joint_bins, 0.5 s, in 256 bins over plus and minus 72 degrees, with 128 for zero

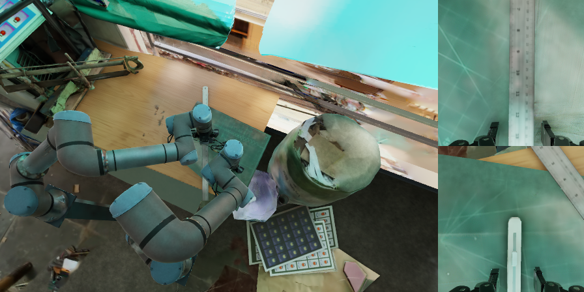R joints 66 -73 121 -137 -90 -10, 500 -401 27, 0 0 -100, 23 97 0, 42. L joints 38 -36 59 -112 -90 -75, 599 -223 18, 0 0 -100, -40 92 0, 50. Camera 212 -455 1273, 28 11 -95, 38 -93 0

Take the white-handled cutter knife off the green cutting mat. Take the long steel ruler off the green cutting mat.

128 129 129 127 128 128 121 128 128 128 128 128 128 147
